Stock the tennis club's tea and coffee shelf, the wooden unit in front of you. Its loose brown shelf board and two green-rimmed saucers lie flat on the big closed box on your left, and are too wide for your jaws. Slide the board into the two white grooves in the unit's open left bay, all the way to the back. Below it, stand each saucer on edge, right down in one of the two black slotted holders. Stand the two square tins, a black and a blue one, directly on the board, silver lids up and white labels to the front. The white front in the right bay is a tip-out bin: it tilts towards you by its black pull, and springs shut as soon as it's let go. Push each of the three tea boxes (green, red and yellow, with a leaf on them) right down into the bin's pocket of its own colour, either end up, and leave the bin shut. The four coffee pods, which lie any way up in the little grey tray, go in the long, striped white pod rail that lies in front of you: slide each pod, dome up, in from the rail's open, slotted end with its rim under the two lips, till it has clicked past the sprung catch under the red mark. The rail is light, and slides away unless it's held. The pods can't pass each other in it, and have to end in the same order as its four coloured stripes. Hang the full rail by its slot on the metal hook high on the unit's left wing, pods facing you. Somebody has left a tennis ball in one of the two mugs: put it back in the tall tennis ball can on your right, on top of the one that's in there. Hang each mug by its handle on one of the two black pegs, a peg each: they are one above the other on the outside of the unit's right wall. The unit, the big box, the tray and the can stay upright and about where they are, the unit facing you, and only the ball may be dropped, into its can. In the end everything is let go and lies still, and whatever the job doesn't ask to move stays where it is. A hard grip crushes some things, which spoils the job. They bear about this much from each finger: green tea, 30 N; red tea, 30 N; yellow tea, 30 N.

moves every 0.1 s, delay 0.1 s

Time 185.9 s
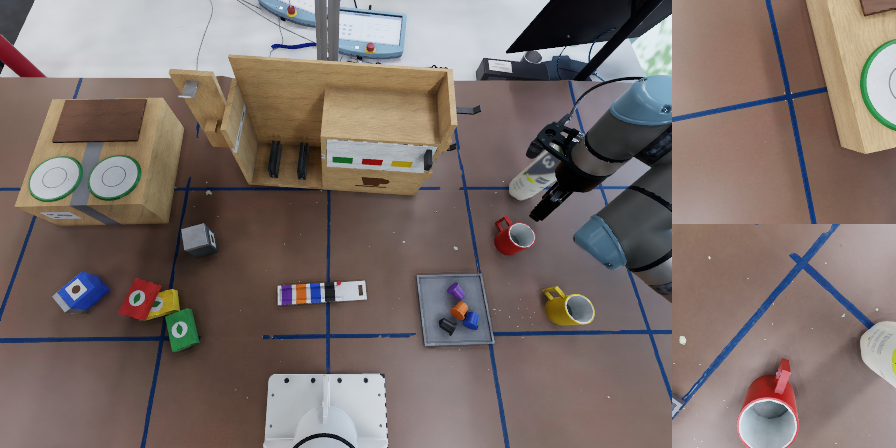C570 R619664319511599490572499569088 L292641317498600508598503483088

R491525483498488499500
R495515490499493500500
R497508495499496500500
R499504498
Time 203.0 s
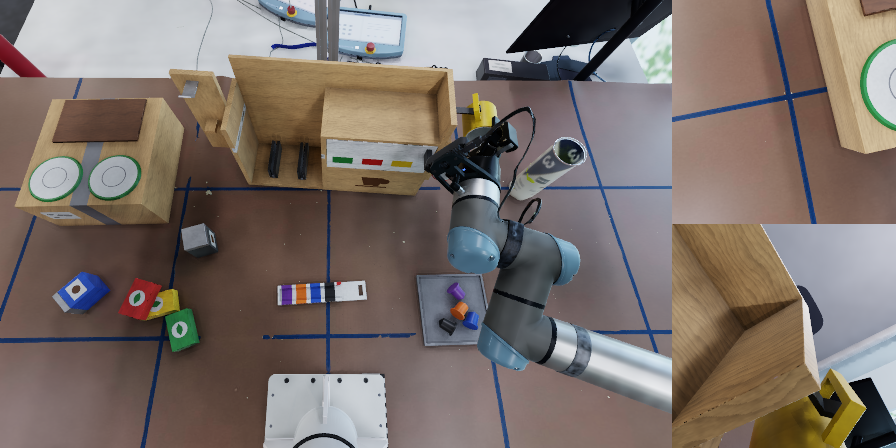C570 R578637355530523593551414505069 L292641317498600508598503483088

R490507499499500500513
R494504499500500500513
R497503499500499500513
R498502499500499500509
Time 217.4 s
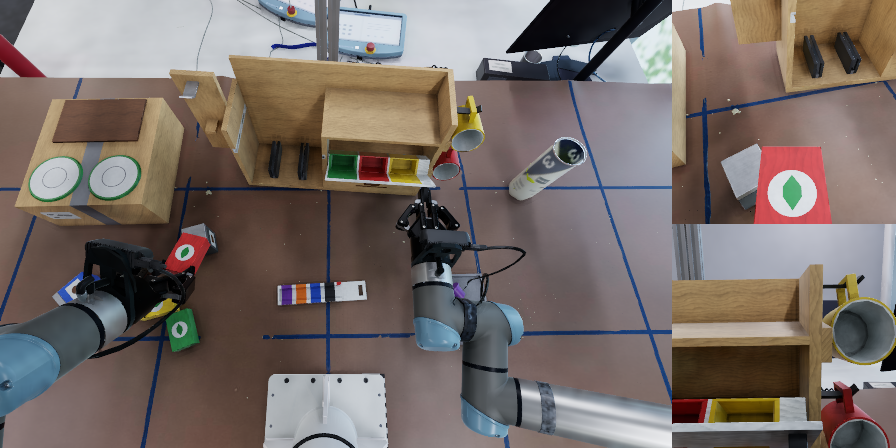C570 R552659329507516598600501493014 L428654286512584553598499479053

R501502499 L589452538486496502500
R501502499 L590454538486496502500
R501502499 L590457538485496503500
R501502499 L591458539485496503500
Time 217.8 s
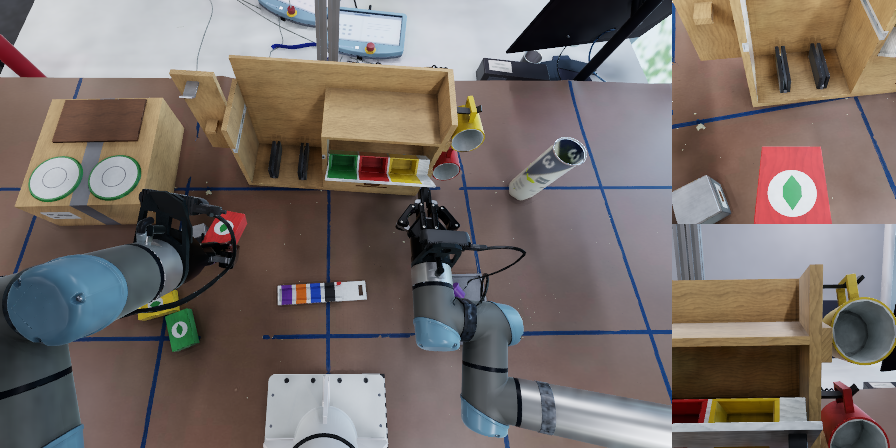C570 R552659329507516598600501493014 L452642297509591541598498483053

R501502499 L592459539485496503500
R501502499 L593462539485496503500
R501502499 L594464539485496503500
R501502499 L595470539485496503500
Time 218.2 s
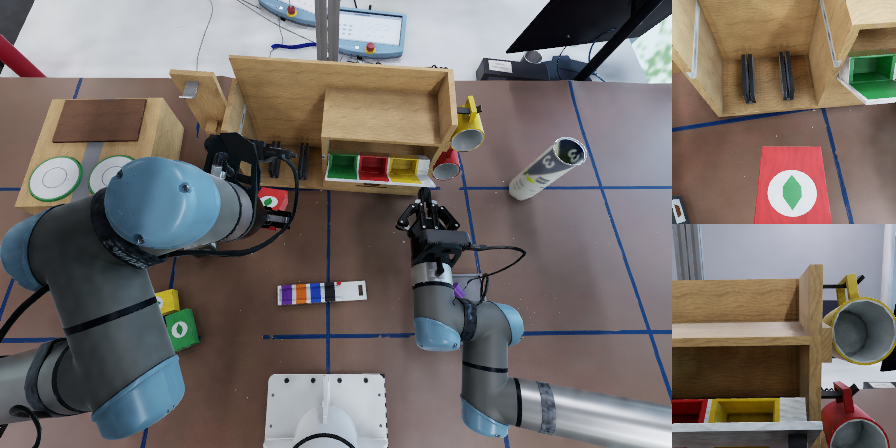C570 R552659329507516598600501493014 L472634305506595531599498485053

R501502499 L596475540485496503500
R501502499 L597483540485496503500
R501502499 L597489541484496503500
R501502499 L593496539485496503500
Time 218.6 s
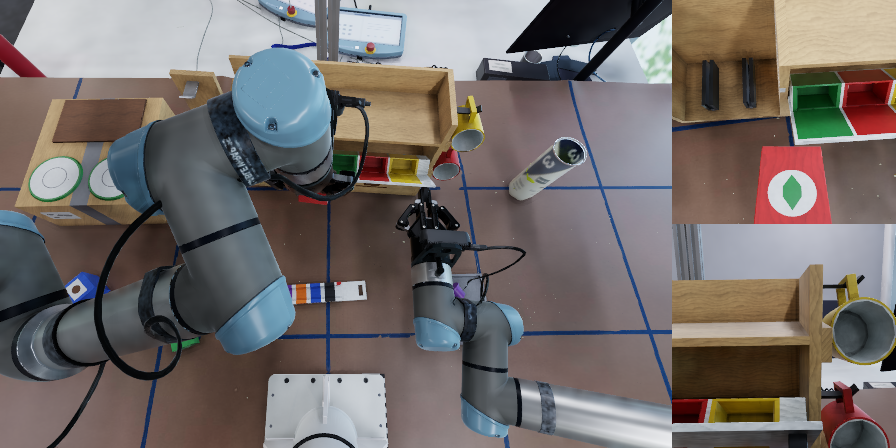C570 R552659329507516598600501493014 L498628316503598518599499489053

R501502499 L589501538486496503500
R501502499 L571513534489496502500
R501502499 L555523530491497501500
R501502499 L536534525494498501500
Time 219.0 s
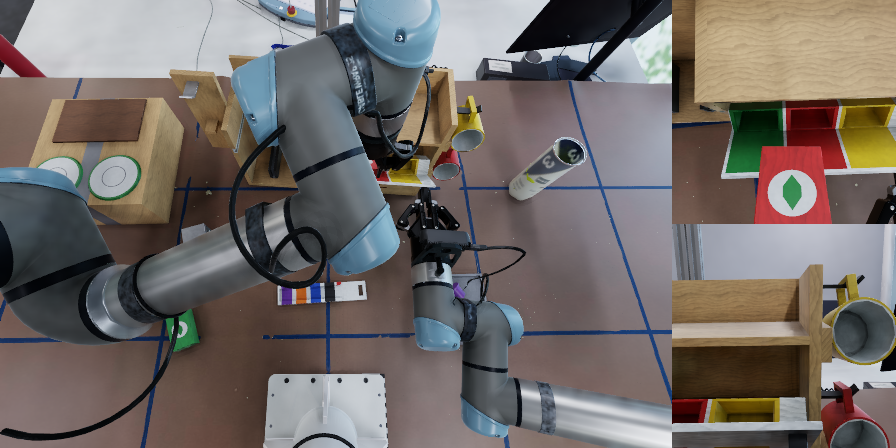C570 R552659329507516598600501493014 L516629325500600508600500492053

R501502499 L521542522497499500500
R501502499 L511540517
R501502499 L505536513
R501502499 L503525508
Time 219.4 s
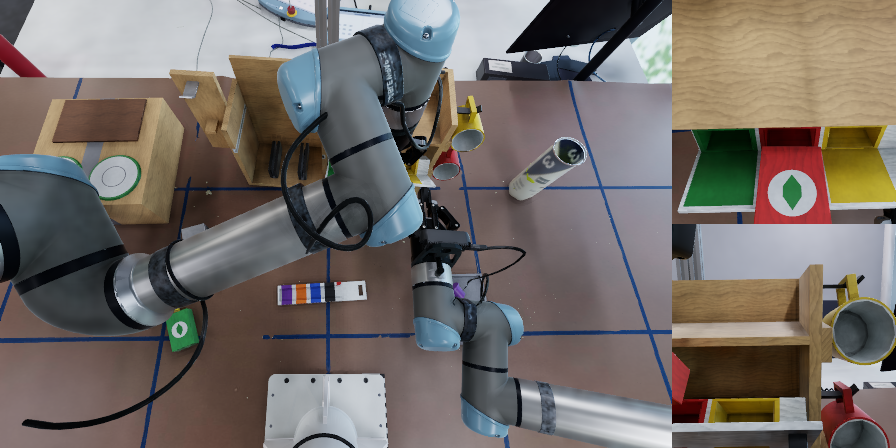C570 R552659329507516598600501493014 L523638331500600504600500493053

R501502499 L501517503
R501502499 L500512500
R501502499 L499508499
R501502499 L499506498
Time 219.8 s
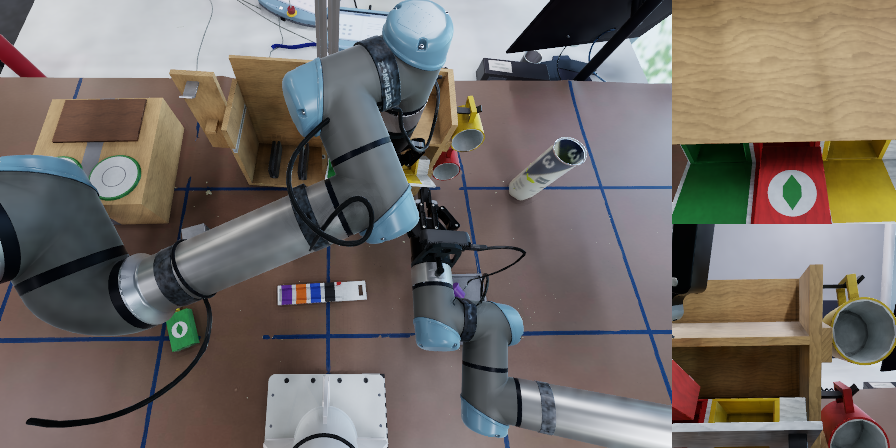C570 R552659329507516598600501493014 L524642332501600504600500493053

R501502499 L499504498
R501502499 L499504498
R501502499 L499502498
R501502499
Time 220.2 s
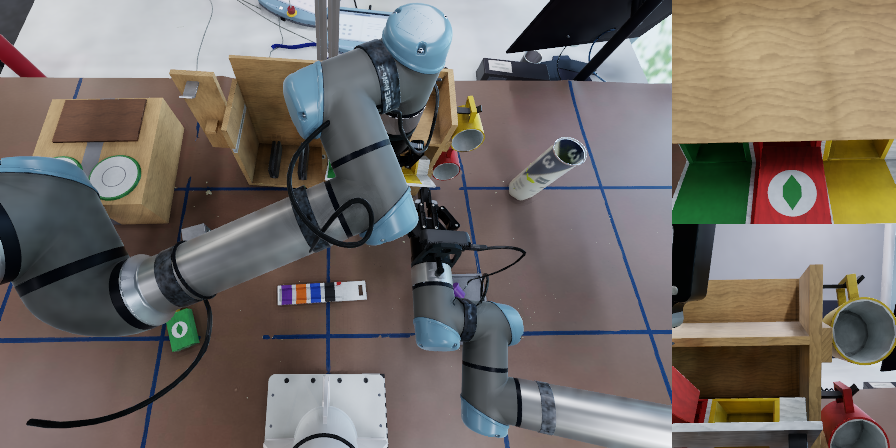C570 R552659329507516598600501493014 L523643332500600504600500493053

R501502499
R501502499
R501502499
R501502499
R501502499
R501502499
R501502499
R501502499
R501502499 L500503502500499501500
R501502499 L499505504500498502500
R501502499 L499507506
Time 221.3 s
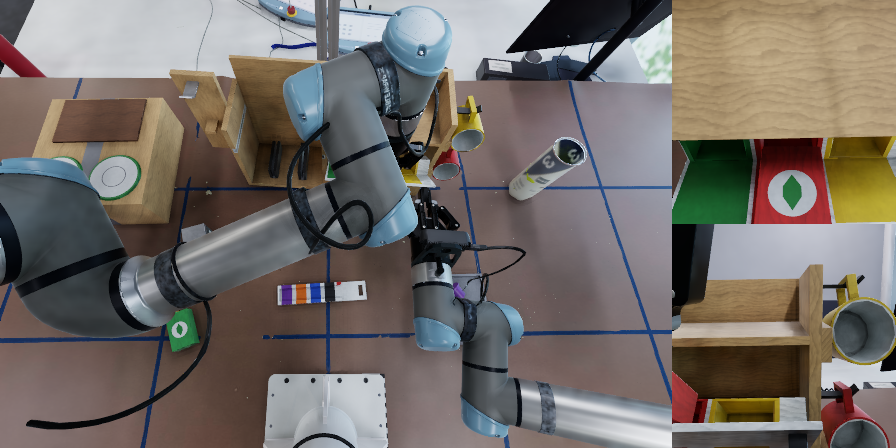C570 R552659329507516598600501493014 L523643332500600504600501493053

R501502499 L500508508
R501502499 L500509508
R501502499 L501509509
R501502499 L501510511
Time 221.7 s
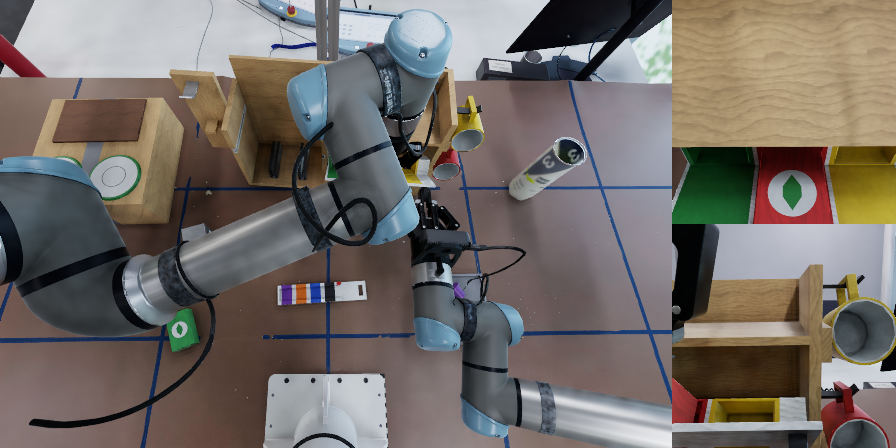C570 R552659329507516598600501493014 L523645333498600504600502494053

R501502499 L501511513
R501502499 L501514516
R501502499 L501516518
R501502499 L502516518
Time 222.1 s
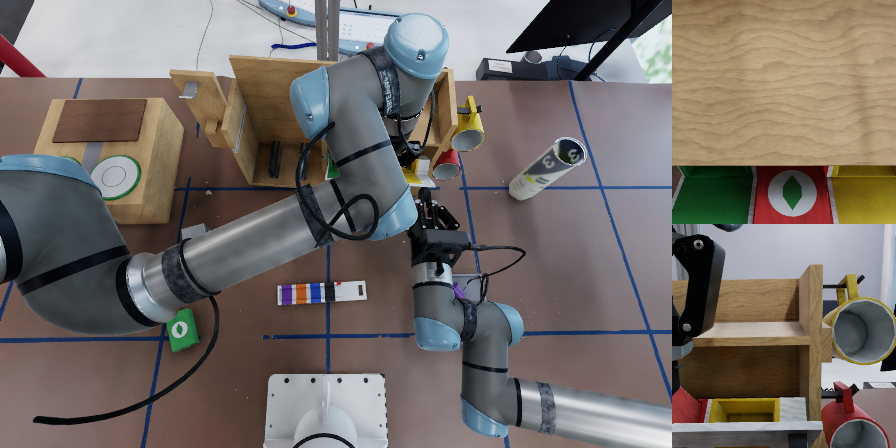C570 R552659329507516598600501493014 L523648336498600504600502495053

R501502499 L502516517
R501502499 L501511513500500500506
R501502499 L501507509500500500506
R501502499 L501503506500500499506
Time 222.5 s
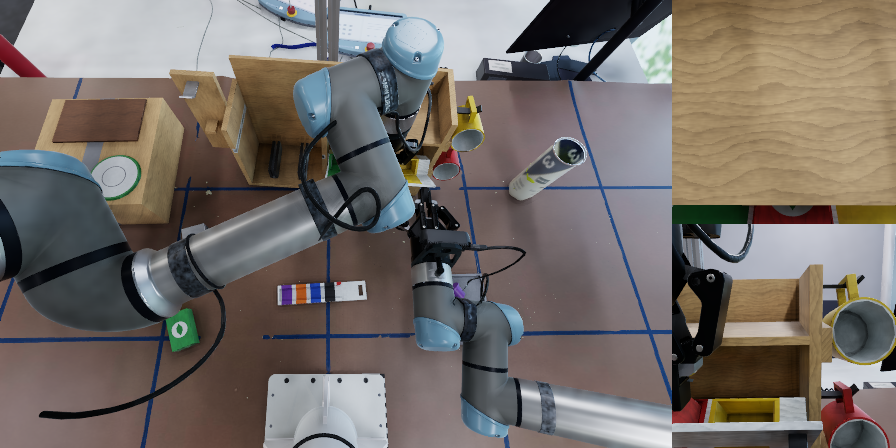C570 R552659329507516598600501493014 L523652340498600504600502495053

R501502499 L500501503500500499506
R501502499 L500500502
R501502499
R501502499
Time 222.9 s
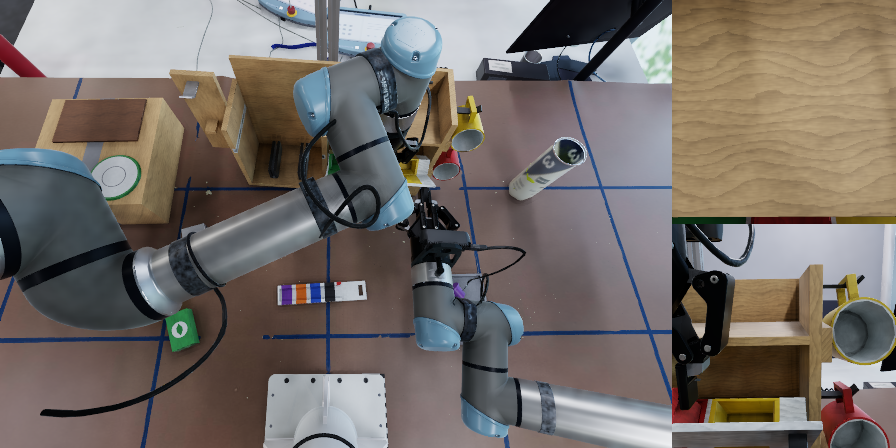C570 R552659329507516598600501493014 L524652340499600504600501494059

R501502499
R501502499
R501502499
R501502499
R501502499
R501502499
R501502499
R501502499
R501502499 L500490496
R501502499 L500480492
R501502499 L490473479502499501508
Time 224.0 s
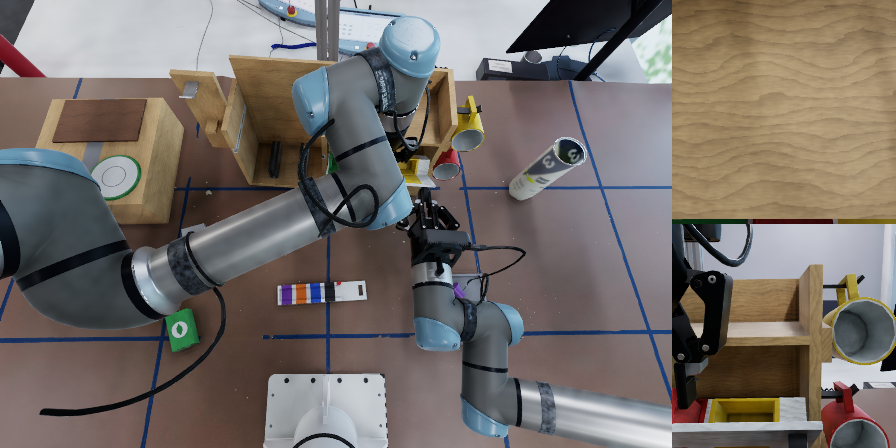C570 R552659329507516598600501493014 L524651340499600504600501495059

R501502499 L479469468504498501508
R501502499 L461478453508496502508
R501502499 L446489439511494502508
R501502499 L435500431514493502505
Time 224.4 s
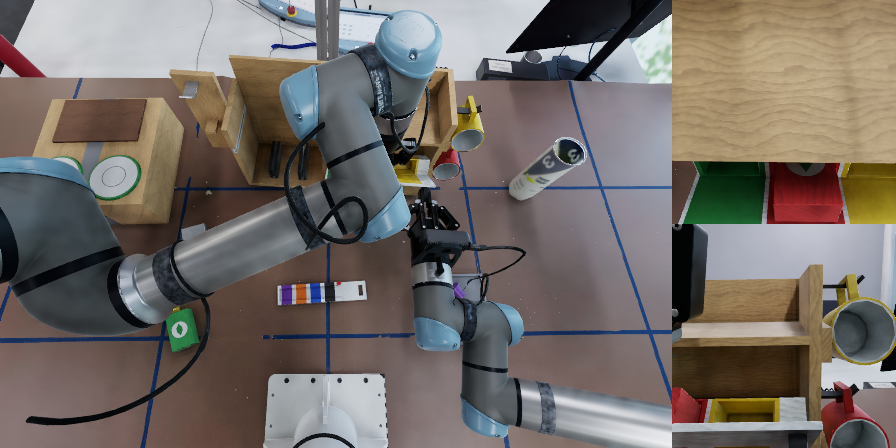C570 R552659329507516598600501493014 L519645334498600507600502496065

R501502499 L427507427515492502500
R501502499 L424512425516492502500
R501502499 L422515424516492502500
R501502499 L422517424517492502500
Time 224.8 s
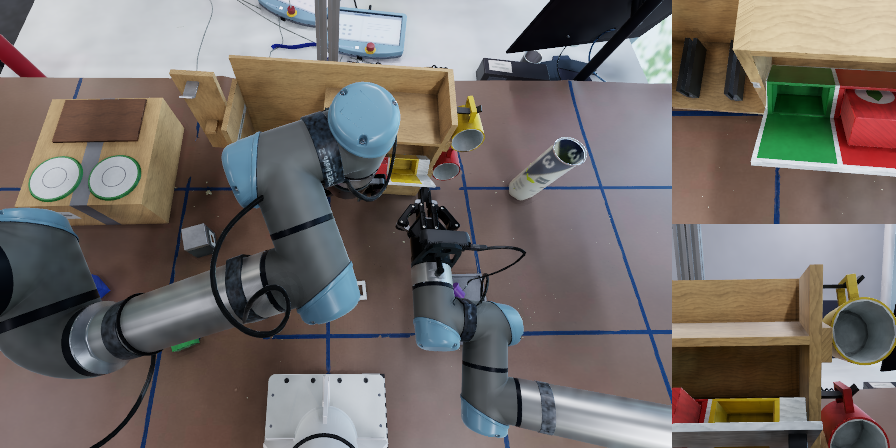C570 R552659329507516598600501493014 L500647315495598521600504504067

R501502499 L422519425517492502500
R501502499 L423521425517492502500
R501502499 L423523426517492502500
R501502499 L423525426516492502500
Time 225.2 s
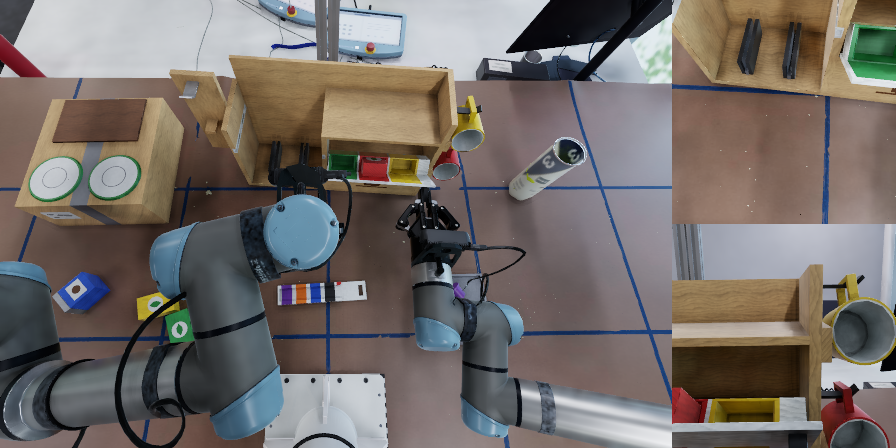C570 R552659329507516598600501493014 L481652296491594534599505512067

R501502499 L424526426516492502500
R501502499 L424527427516492502500
R501502499 L425528427516492502500
R501502499 L425530427516492502500
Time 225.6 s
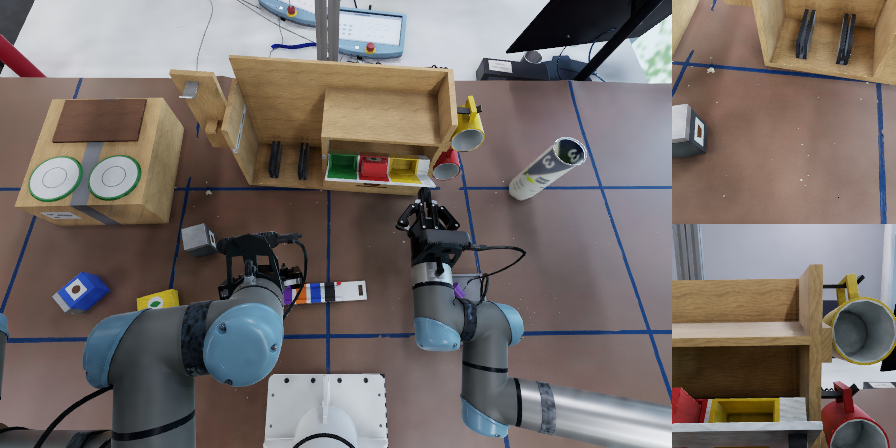C570 R552659329507516598600501493014 L463659279486588545598505520067

R501502499 L426531428516492502500
R501502499 L426534428516492502500
R501502499 L427535429516493502500
R501502499 L428537430516493501500
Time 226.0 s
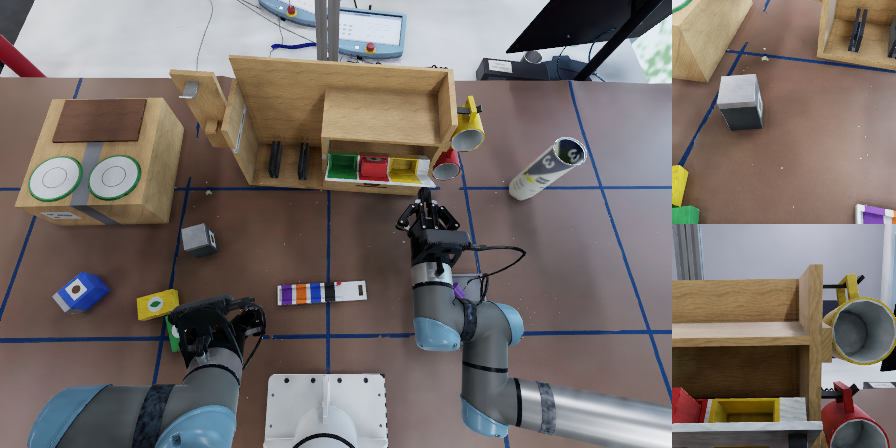C570 R552659329507516598600501493014 L444667261480581555596505528067

R501502499 L430538431516493501500
R501502499 L436537437515494501500
R501502499 L441535442513495501500
R501502499 L454529454510496501500
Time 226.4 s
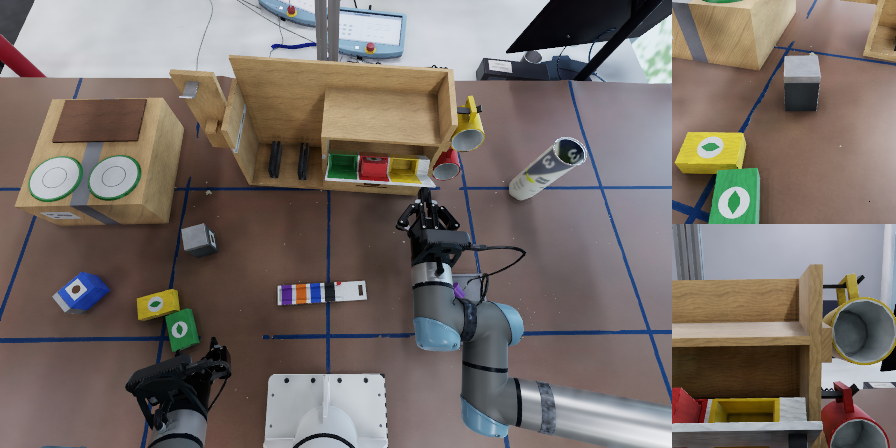C570 R552659329507516598600501493014 L428676245475573564594502534067

R501502499 L465523465508497501500
R501502499 L477515477505498501500
R501502499 L487509486503499501500
R501502499 L493505492
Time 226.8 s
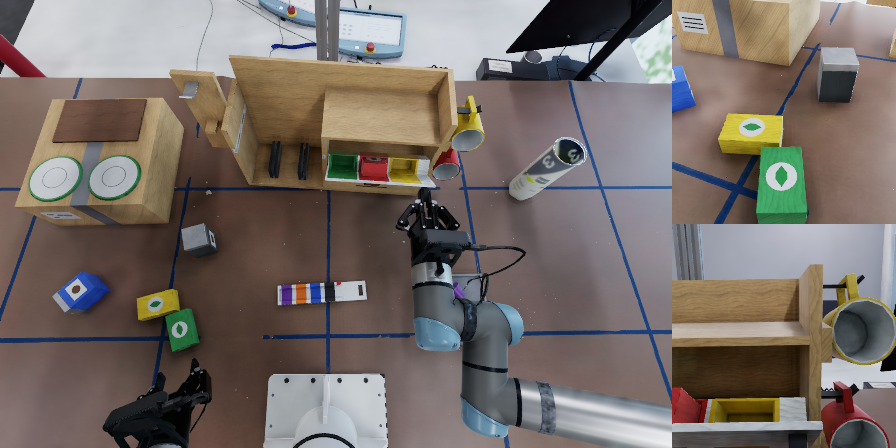C570 R552659329507516598600501493014 L420681238473569567593500537067

R501502499 L497503496
R501502499 L498502498
R501502499 L499501499
R501502499
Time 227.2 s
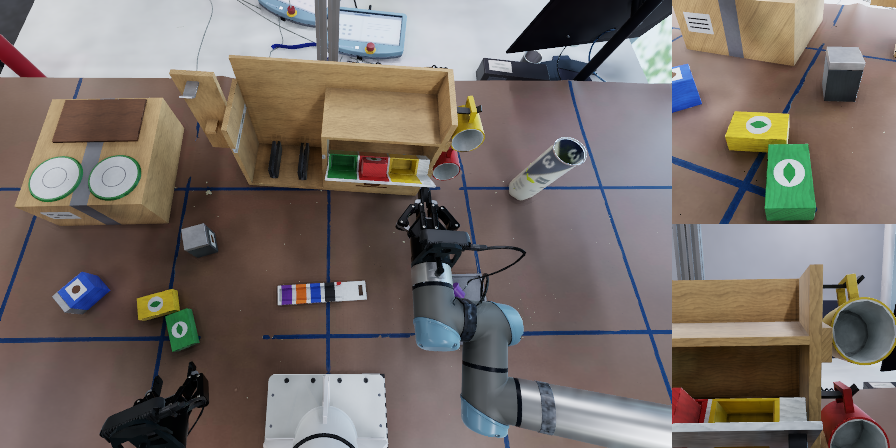C570 R552659329507516598600501493014 L419682237473568568593500537067

R501502499
R501502499
R501502499
R501502499
R501502499
R501502499
R501502499 L498510507
R501502499 L495519515
R501502499 L491532525
R501502499 L488541533
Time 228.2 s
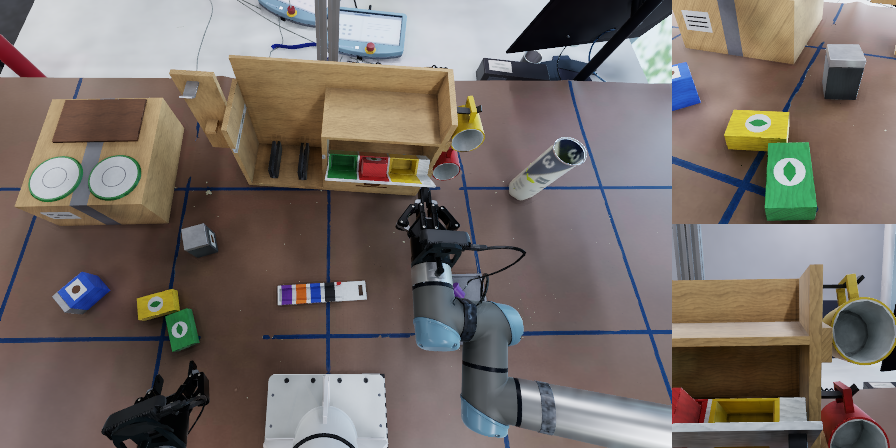C570 R552659329507516598600501493014 L418685239473568568593501536067

R501502499 L487542535
R501502499 L486539534
R501502499 L488533530
R501502499 L489527526
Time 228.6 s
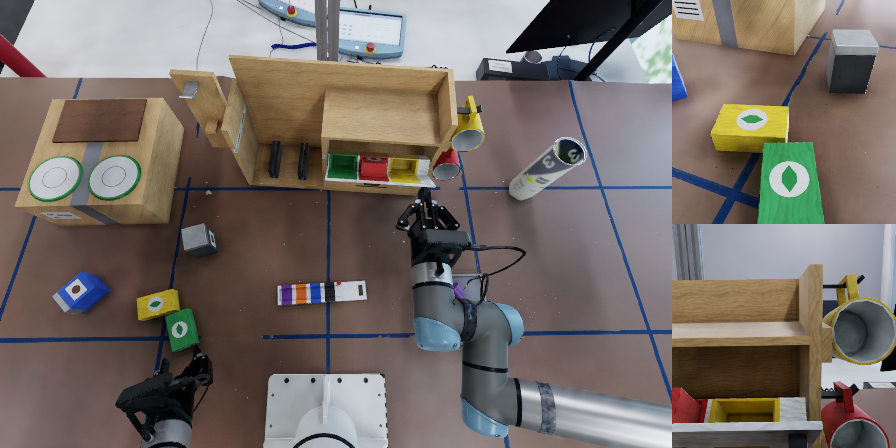C570 R552659329507516598600501493014 L416693246473568568593500536067

R501502499 L492518518500500500485
R501502499 L495511512500500500485
R501502499 L497506506500500500485
R501502499 L498503503
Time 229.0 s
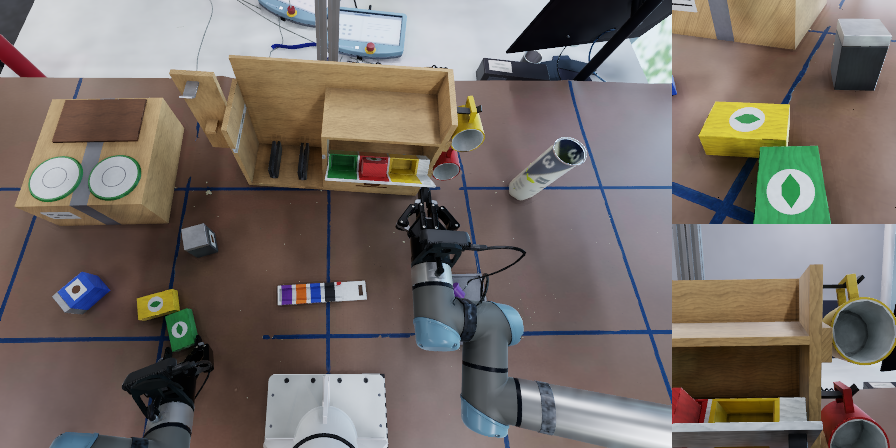C570 R552659329507516598600501493014 L414699251473568568593500536062

R501502499 L499501502500499500491
R501502499 L499501501
R501502499
R501502499
R501502499
R501502499
R501502499
R501502499
R501502499
R501502499
R501502499
R501502499 L500491499
R501502499 L502481497
R501502499 L505464495
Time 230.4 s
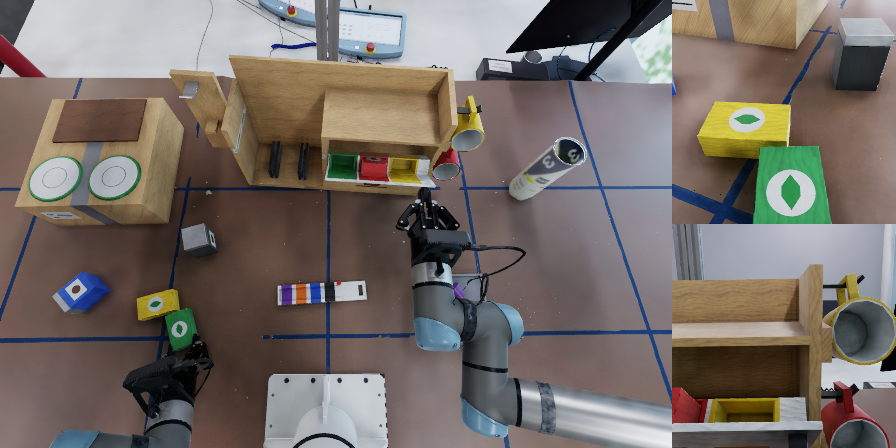C570 R552659329507516598600501493014 L414698251473568568593501537053

R501502499 L508450493
R501502499 L515440499498501500500
R501502499 L522433506496502499500
R501502499 L533430520493504499500
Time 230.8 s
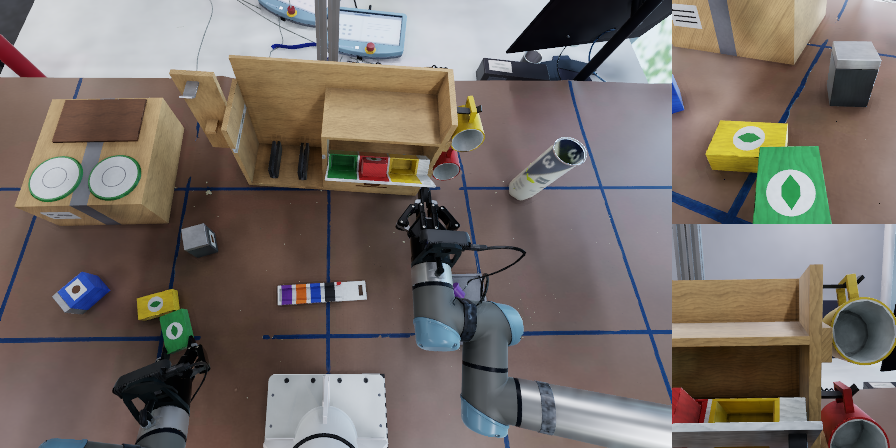C570 R552659329507516598600501493014 L416686250473569567593501537053

R501502499 L544429532490506498500
R501502499 L552429543488507498500
R501502499 L557430550486508497500
R501502499 L561432554485508497500
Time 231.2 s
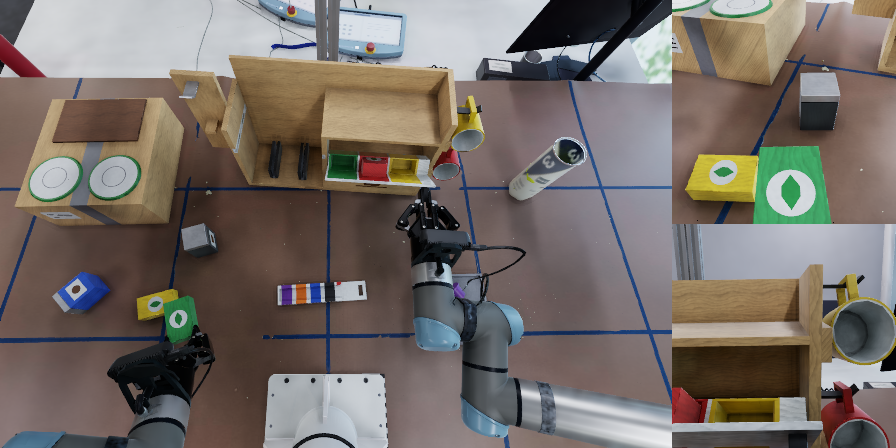C570 R552659329507516598600501493014 L425672256476574563594503533053

R501502499 L563434556484508497500
R501502499 L566437558484509497500
R501502499 L567439560484509497500
R501502499 L569442562483510496500
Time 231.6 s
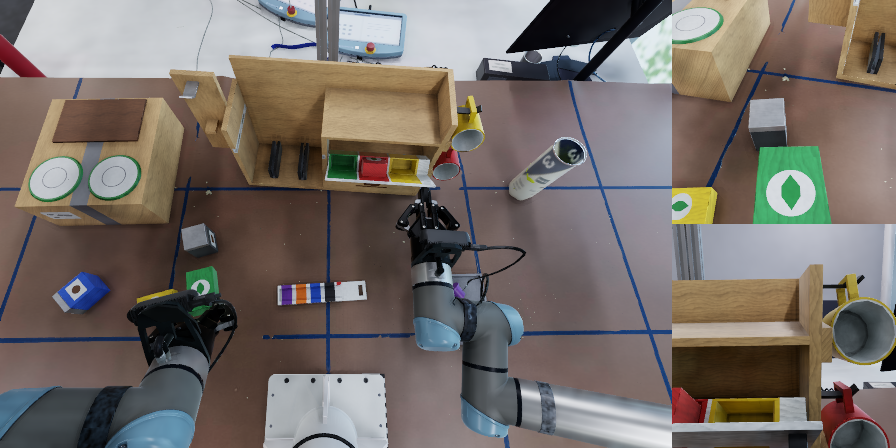C570 R552659329507516598600501493014 L440656269481582554596505526053

R501502499 L570444563483510496500
R501502499 L572447564483510496500
R501502499 L573449565482510497500
R501502499 L573451565482510497500
